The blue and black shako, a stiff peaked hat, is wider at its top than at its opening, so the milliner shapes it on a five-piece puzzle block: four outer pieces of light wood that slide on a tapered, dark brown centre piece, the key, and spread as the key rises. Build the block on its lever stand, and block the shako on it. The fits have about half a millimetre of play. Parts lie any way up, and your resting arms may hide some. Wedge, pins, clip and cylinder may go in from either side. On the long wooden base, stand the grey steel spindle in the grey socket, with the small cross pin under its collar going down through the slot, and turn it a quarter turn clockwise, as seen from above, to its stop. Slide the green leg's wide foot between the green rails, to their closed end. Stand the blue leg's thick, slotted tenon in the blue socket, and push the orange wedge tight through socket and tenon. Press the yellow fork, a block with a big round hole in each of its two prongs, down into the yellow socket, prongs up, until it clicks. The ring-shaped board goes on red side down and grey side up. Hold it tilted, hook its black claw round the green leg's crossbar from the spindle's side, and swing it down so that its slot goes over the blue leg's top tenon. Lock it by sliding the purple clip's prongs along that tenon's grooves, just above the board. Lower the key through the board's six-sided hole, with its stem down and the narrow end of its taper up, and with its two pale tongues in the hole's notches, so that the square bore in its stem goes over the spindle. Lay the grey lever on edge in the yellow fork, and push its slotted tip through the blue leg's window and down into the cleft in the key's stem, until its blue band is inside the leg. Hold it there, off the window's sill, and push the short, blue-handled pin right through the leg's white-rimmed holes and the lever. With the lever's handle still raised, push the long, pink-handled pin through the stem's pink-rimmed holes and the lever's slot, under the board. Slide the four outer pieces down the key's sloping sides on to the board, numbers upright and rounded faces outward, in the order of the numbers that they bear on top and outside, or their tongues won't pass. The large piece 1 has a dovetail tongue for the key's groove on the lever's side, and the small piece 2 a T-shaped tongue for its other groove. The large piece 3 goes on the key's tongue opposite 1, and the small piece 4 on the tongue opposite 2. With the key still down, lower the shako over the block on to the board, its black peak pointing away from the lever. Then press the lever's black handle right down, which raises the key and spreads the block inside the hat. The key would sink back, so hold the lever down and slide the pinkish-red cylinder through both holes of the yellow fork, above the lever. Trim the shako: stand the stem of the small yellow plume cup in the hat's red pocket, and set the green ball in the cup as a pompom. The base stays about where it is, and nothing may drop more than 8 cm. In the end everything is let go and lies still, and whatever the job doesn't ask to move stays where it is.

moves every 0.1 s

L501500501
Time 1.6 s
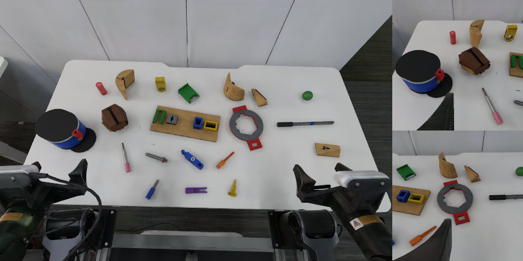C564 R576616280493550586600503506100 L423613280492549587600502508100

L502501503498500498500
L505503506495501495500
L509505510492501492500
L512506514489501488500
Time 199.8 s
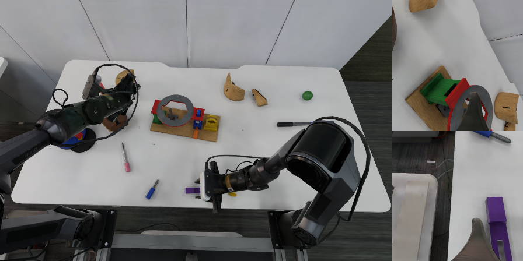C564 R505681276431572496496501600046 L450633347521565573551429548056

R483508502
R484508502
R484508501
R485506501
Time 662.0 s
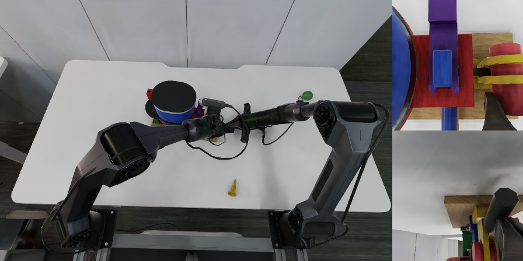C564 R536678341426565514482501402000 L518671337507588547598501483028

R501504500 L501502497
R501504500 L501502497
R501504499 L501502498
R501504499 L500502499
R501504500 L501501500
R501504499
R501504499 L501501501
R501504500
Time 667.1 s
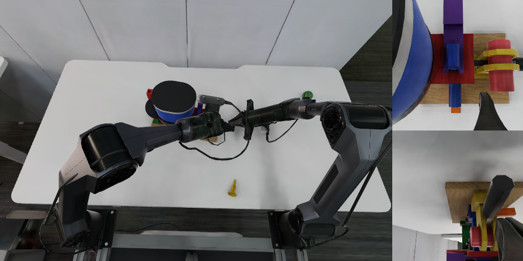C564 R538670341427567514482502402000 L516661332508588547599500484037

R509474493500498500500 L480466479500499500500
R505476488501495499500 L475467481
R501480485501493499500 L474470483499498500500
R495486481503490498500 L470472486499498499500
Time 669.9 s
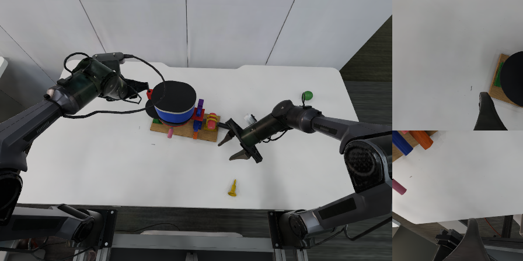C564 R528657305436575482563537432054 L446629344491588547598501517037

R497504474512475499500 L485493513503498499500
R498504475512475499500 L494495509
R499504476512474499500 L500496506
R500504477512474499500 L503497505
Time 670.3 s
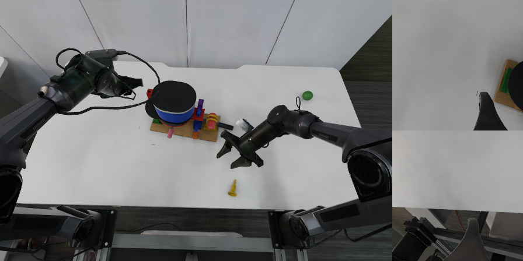C564 R527658295443578473580544458054 L442628346490587548598501520037

R501504478512475499500 L504497505
R502504479512475499500 L504497505
R503505480512475500500 L504497505
R503505481512474500500 L503498504
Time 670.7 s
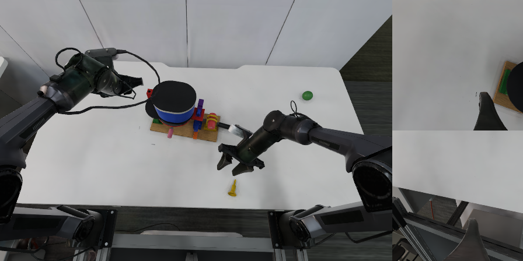C564 R528658288450581468587548485054 L442628346490587549598500519037

R503506483512475500500 L502500503
R502505490509482500500 L501501502
R503505492508484500500
R503504493508485500500
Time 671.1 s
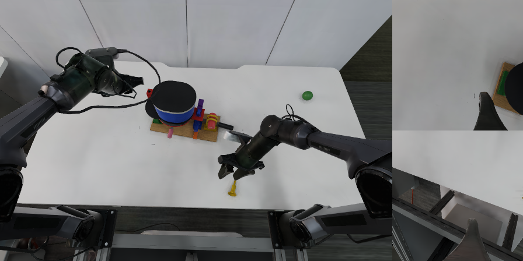C564 R529659283456583465587549506054 L443628347491587549598499519037

R503504492508484500500
R502504496507488500500
R502504496507488500500
R502504496507488501500
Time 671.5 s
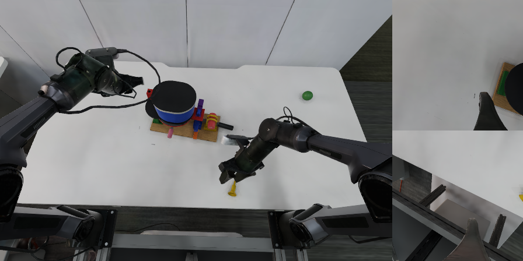C564 R530660280460584464585549520054 L442628347491587549598499519037

R502504495507486501500
R502504495507486501500
R501503498506490500500
R500503501504494500500
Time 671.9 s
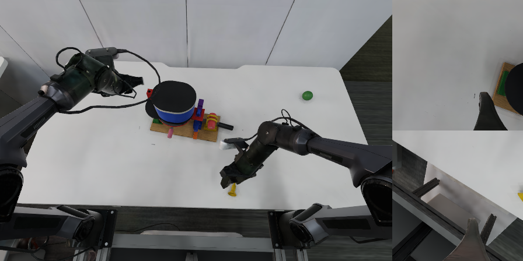C564 R530660278464585463582548531054 L442628347491587549598499519037

R500503503503497500500
R500502503503498500500
R499502503503498500500
R499502503503498500500
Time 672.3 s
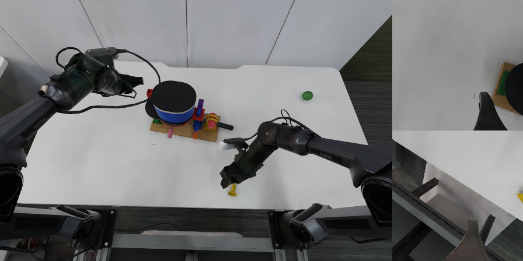C564 R530660278464586463581548532054 L442628347491587549598499519037

R500502502
R500502501
hold
hold
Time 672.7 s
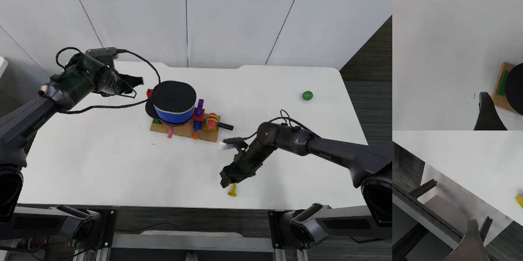C564 R530661279464586464581548534054 L442628347491587549598499519037

hold
hold
R502501495502492500500
R504502491505485501500
R506503488507479501500
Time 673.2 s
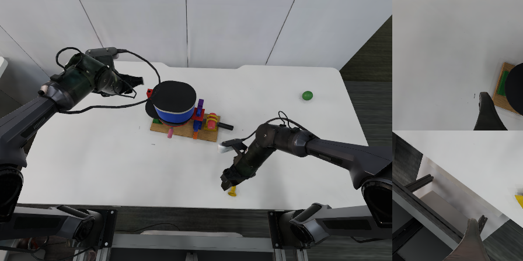C564 R531661277468587463577547544054 L442628347491587549598499519037

R506503488508477502500
R506503489509477502500
R507502490509477502500
R507502491508476502500
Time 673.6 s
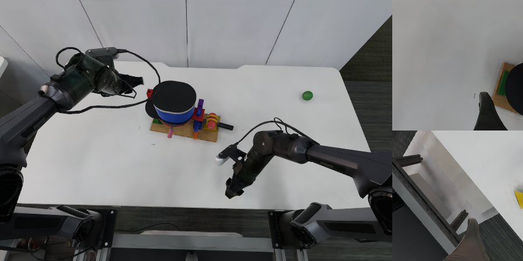C564 R534662273476590464561543567054 L442628347491587549598499519037

R507503492508476502500
R507503492508476502500
R507503493508476502500
R506503494508477502500
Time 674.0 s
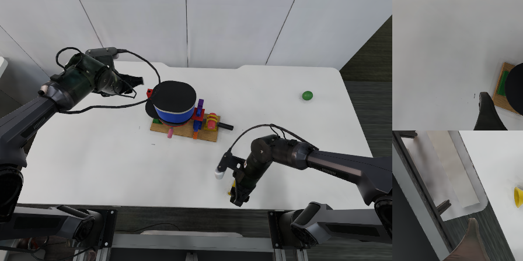C564 R536663270483592466539538584054 L442628347491587549598499519037

R506503495507477502500
R506503496507476502500
R506502497507476502500
R506502497507476502500
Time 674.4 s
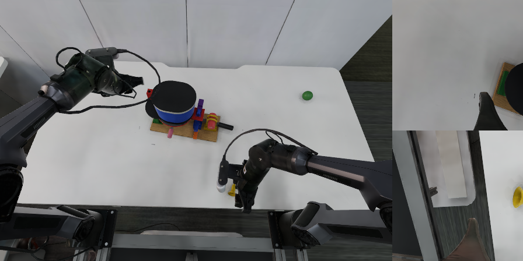C564 R538664268490595469513532594054 L442628347491587549598499519037

R506502498507476502500
R505503498507476502500
R505503499507476503500
R504502500507476503500
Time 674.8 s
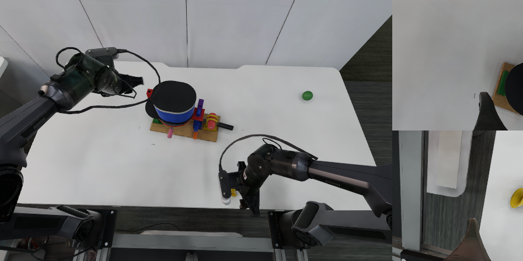C564 R540665267496596474486525596054 L442628347491587549598499519037

R504502501507476502500
R503502501507476502500
R503502502507476502500
R502502502506476502500
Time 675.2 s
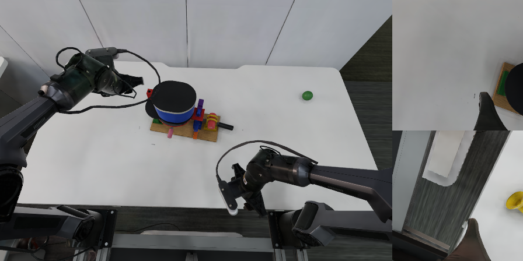C564 R541666267500598480459518590054 L442628347491587549598499519037

R501502503506476502500
R500502503507476502500
R500502504507476502500
R499502505507476501500
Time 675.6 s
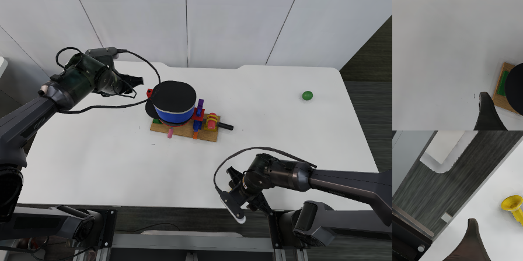C564 R542667268503599487436512576054 L442628347491587549598499519037

R498502505506476501500
R497502506506477501500
R496503506507477502500
R495504507507478501500
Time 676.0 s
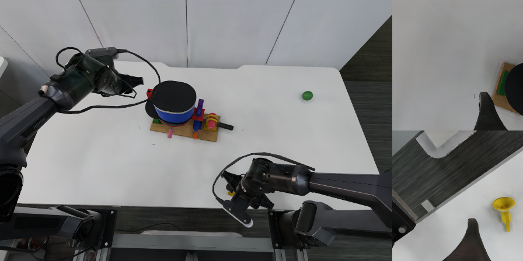C564 R541668270503600495418506556054 L442628347491587549598499519037

R494504507506478501500
R494504507505482501500
R494504506504485501500
R495504504503491500500
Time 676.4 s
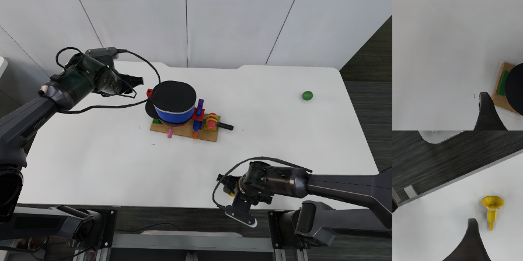C564 R539668272501600501408501539054 L442628347491587549598499519037

R496505504502494500500
R496506504502495500500
R497505503501496500500
R499504502
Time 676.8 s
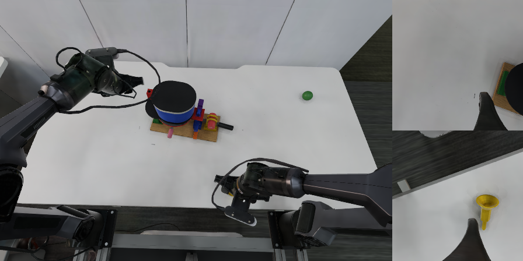C564 R537669273500600504406499533054 L442628347491587549598499519037

R500503500
R501503500
R501502500
R501502500
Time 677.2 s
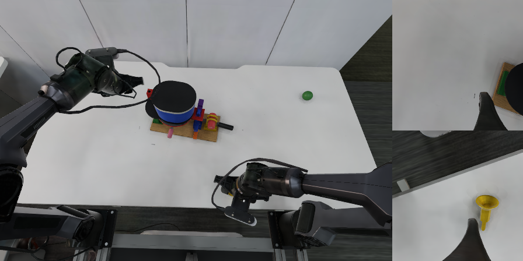C564 R537670273500600504405499533054 L442628347491587549598499519037

R501502500
hold
hold
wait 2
R500509501
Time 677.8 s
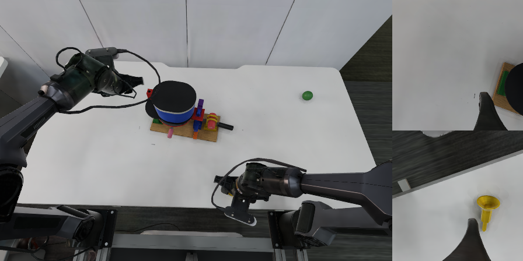C564 R537670273501600503405500532054 L442628347491587549598499519037

R500519502500500499500
R500526503
R499526504
R499518504501501500500
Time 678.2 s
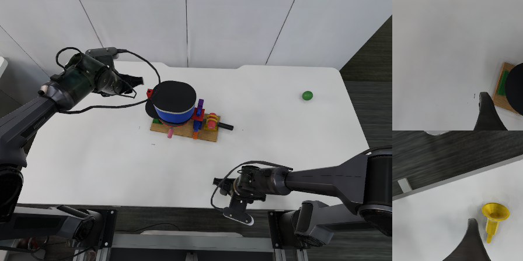C564 R538678274502600503405501531054 L442628347491587549598499519037

R499516503
R499515502
R500515502
R500509502
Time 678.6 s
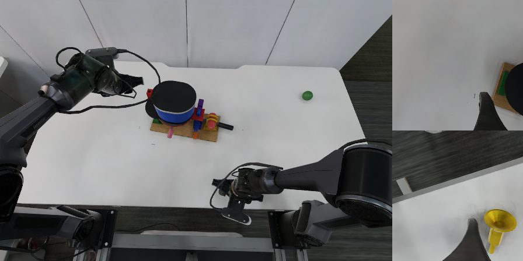C564 R537683274503600504405502531054 L442628347491587549598499519037

R500507502
R501507501
R501509501
R500507501
